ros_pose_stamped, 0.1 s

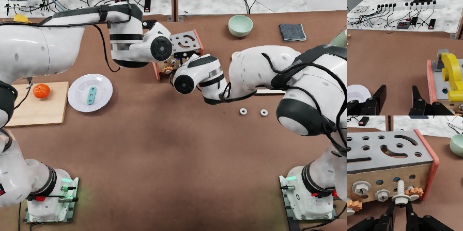R 520 -57 123, 73 -9 -68, 1 -99 15, 20. L 513 153 276, 65 32 -69, 27 -95 -18, 44. Camera -188 -2 1049, 44 2 -90, -1 -100 -2
right_pose: {position: {x: 0.5203, y: -0.0574, z: 0.1231}, orientation: {x: 0.915, y: 0.032, z: 0.397, w: 0.065}}
right_gripper: {position: 0.0202}
left_pose: {position: {x: 0.5125, y: 0.1531, z: 0.2764}, orientation: {x: -0.914, y: -0.094, z: -0.370, w: 0.136}}
left_gripper: {position: 0.0441}

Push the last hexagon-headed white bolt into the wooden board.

right_pose: {position: {x: 0.5309, y: -0.0467, z: 0.1174}, orientation: {x: 0.919, y: 0.035, z: 0.389, w: 0.050}}
right_gripper: {position: 0.0002}
left_gripper: {position: 0.0443}
